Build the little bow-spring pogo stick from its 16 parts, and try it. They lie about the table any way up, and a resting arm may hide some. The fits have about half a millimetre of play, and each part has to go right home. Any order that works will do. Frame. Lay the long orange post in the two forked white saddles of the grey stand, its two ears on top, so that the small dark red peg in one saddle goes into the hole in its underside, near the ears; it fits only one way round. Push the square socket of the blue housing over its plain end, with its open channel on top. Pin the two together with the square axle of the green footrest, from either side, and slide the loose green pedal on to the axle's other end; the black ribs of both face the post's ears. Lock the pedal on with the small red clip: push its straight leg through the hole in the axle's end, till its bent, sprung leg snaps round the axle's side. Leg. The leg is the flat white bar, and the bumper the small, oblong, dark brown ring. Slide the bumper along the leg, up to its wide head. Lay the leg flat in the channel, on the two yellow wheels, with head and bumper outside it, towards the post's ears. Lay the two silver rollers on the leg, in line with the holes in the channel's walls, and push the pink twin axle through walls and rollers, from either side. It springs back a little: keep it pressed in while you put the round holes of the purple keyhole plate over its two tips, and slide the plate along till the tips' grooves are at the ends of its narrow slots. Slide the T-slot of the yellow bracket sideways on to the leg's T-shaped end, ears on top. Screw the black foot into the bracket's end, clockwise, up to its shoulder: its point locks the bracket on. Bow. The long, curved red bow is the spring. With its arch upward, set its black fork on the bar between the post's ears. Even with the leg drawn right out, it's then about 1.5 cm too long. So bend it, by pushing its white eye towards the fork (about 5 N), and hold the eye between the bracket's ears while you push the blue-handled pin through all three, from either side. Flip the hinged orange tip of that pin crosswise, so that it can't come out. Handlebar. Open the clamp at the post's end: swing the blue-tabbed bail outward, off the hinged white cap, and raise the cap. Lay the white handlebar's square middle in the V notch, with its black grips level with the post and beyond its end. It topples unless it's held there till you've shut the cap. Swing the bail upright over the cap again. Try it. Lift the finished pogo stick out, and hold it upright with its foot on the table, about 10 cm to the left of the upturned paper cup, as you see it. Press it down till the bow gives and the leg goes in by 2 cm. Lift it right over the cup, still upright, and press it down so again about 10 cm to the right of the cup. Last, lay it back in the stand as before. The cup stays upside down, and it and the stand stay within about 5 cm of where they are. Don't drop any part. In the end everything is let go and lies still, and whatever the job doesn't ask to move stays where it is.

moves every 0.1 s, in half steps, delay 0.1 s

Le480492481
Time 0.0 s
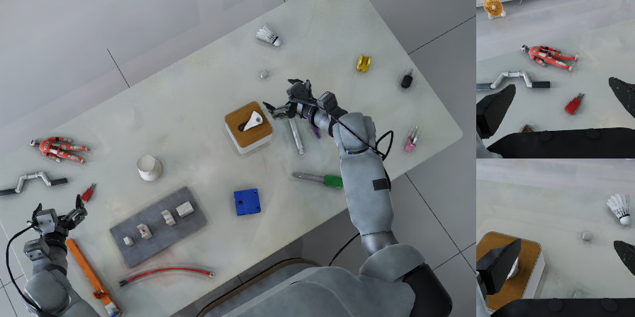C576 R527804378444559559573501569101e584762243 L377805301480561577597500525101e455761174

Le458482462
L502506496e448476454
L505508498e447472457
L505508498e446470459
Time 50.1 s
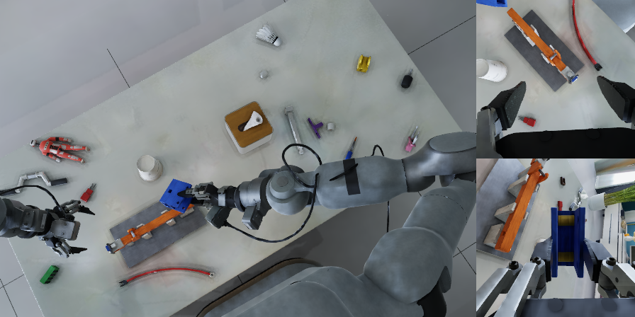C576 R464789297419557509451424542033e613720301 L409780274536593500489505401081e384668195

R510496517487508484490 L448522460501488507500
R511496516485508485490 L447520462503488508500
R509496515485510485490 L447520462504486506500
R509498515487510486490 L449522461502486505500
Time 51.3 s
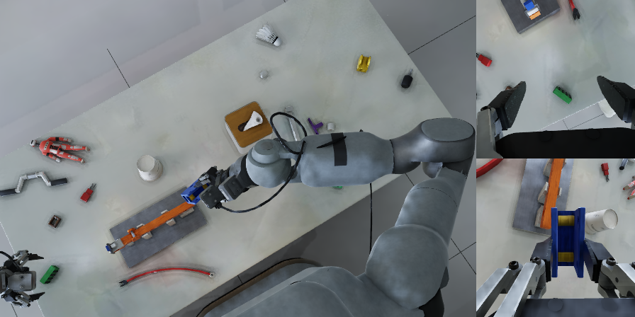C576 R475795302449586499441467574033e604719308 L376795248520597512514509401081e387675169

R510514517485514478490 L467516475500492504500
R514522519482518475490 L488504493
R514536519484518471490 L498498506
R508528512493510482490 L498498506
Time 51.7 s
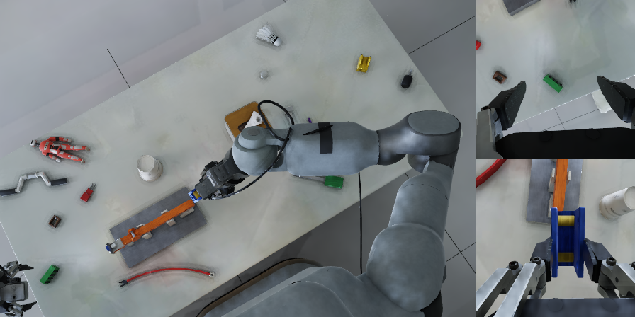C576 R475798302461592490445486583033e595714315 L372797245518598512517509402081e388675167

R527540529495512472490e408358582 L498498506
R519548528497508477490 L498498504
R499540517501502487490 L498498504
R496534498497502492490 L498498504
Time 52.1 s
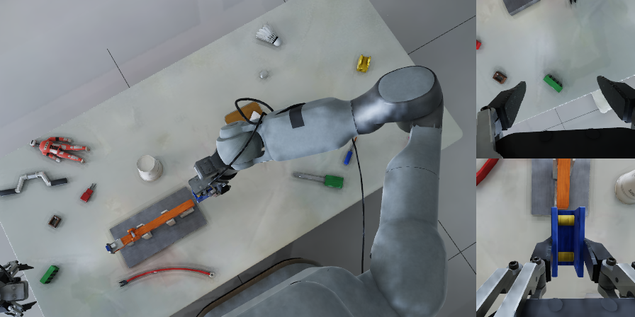C576 R478806305474596489449496586033e582697327 L372797245518598512517509402081e387675167

R495528496e466490509
R497524497497502497490e467480510
R499518502
R495516502502500496490
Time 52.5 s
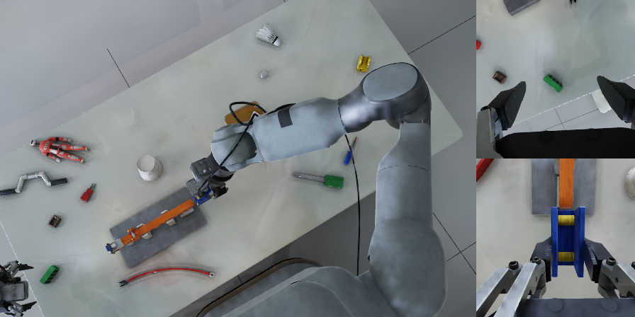C576 R477811305476596488450499587033e576695328 L372797245518598512517509402081e387675167

R494516498499502497490e469486506
R496516494e468480508
R500514504500500496490
R499508502
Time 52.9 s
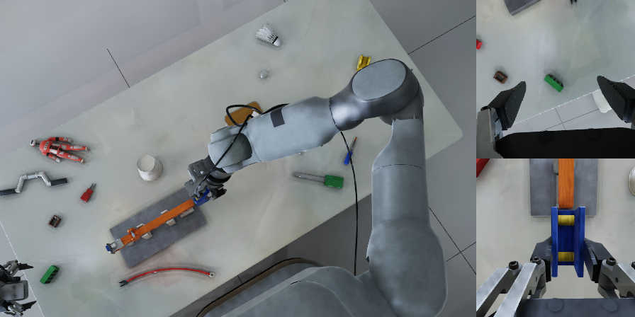C576 R477814304478597487451501587033e572694329 L371797245518598512517509402081e387675167

hold
hold
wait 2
R496502498503500499490
R496502498503502497490e472478505
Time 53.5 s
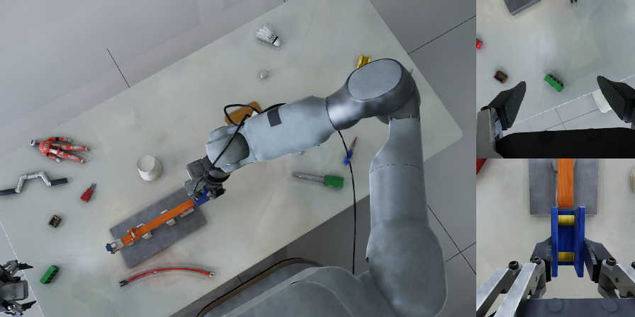C576 R476814305479597488451500587033e569693329 L371797245518598512517509402081e387675167

R496502494e466468507
R496500498
R494500498
R489498495e470476504
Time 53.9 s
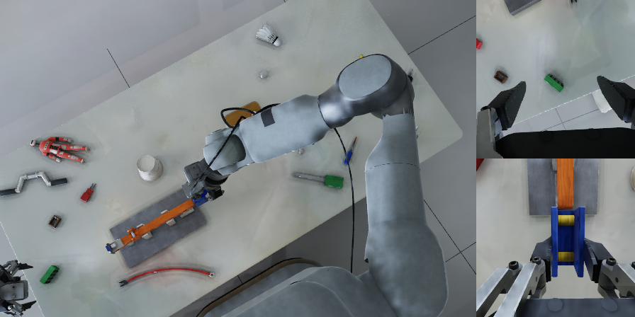C576 R475814303480597489452500588033e565689330 L371797245518598512517509402081e387675167

R489500495e462468503
R491500501
R494500499
R494500498e480486500
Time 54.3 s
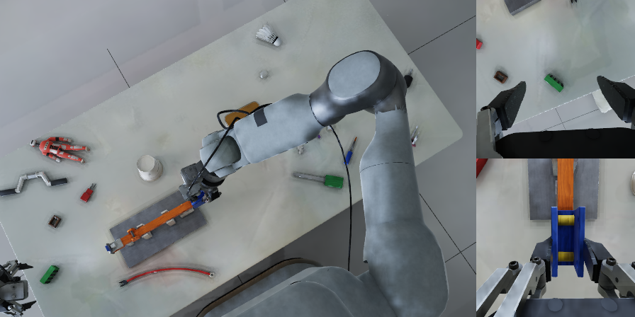C576 R474814303480597489452500588033e560685331 L371797245518598512517509402081e387675167

R494500498e482486501
hold
hold
hold
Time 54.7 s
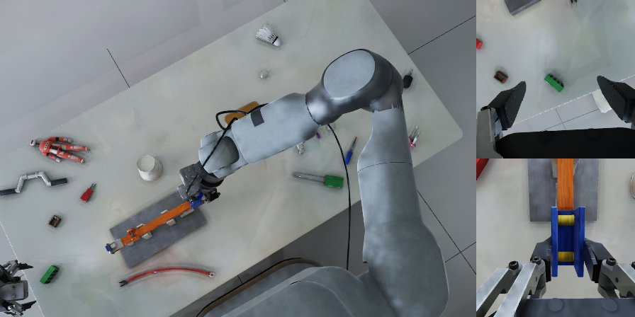C576 R473814302480597489452500588033e558683331 L371797245518598512517509402081e387675167

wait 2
R496500498
R493500497503500499490
R488500493e466476498
R484498491e458470497
R485496494
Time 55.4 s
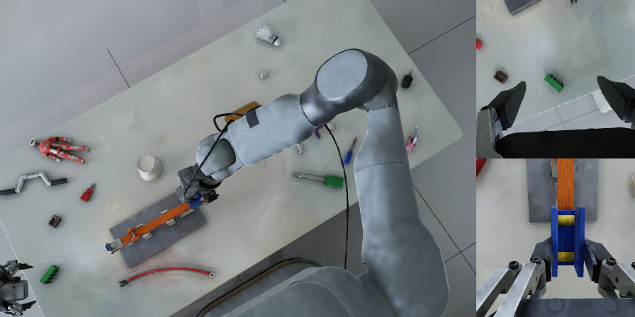C576 R473815302481598490452500588033e554681330 L371797245518598512517509402081e387675167

R481496489
R475496487e467480496
R473496486e461474494
R475494487499496506490
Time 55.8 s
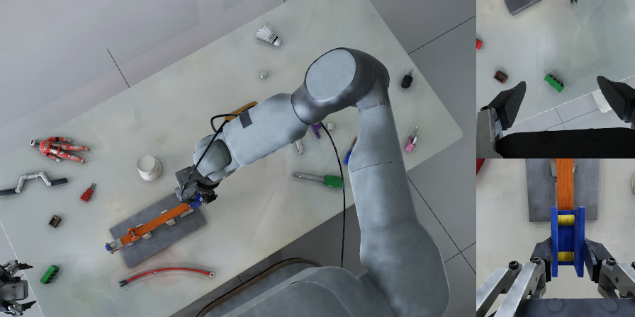C576 R472815302483598491453500588033e550678330 L371797245518598512517509402081e387675167

R480494487498498506490
R480494487498498506490
R480494487498498506490
R480494487498498506490
R480494487498498506490
R480494487498498506490
R480494487498498506490
R480494487498498506490
R480494487498498506490
R480494487498498506490
R480494487498498506490
R480494487498498506490
R486492492
R492492494
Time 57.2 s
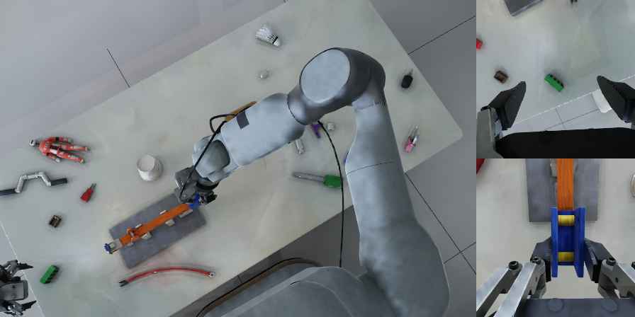C576 R472815302482598491452500588033e548676330 L371797245518598512517509402081e387675167

R498490499
R504490502e490474498
R504494502500500500490e482472497
R502498501
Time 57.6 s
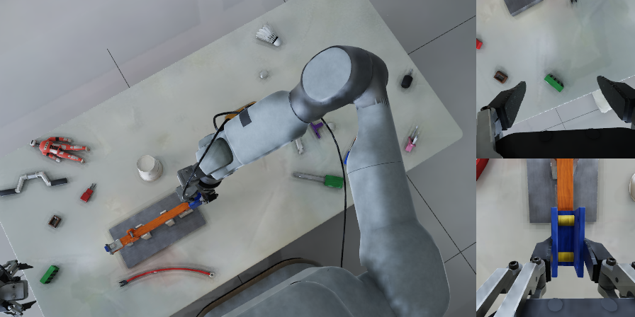C576 R472814302480597490452500588033e548674330 L371797245518598512517509402081e387675167

R498498499
R494498498
R493498497
R489498495e482490497
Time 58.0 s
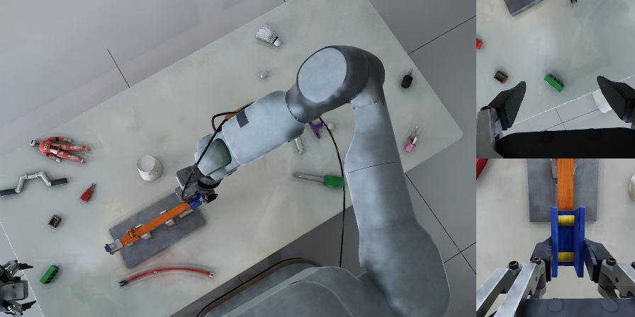C576 R472814302481598490452500588033e546672329 L371797245518598512517509402081e387675167

R488498493e480490496
R486498492
R484500491
R484500491
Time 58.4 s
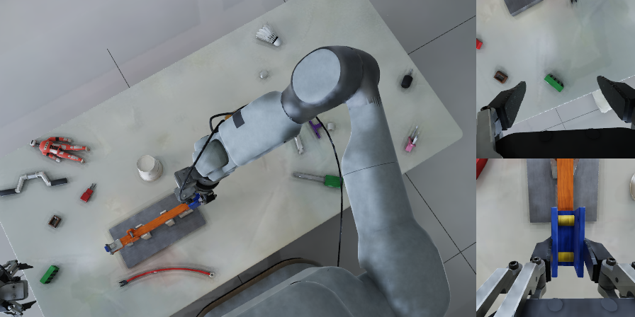C576 R472814302482598490452500588033e544671329 L371797245518598512517509402081e387675167

R484498491
R486498492
R486500492
R486500492
R486498492
R486498492
R486500492
R486500492
R486498492
R486498492
R486500492
R486500492
R492498494
R496498498
R502498501498498506490
R505498504
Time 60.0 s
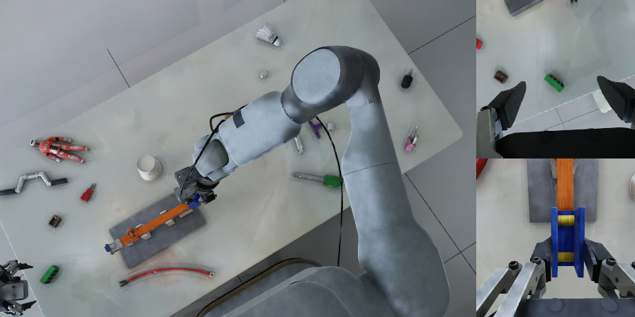C576 R472814302481598490452500587033e544671329 L371797245518598512517509402081e387675167

R506498502
R502496501
R498496499
R498496499
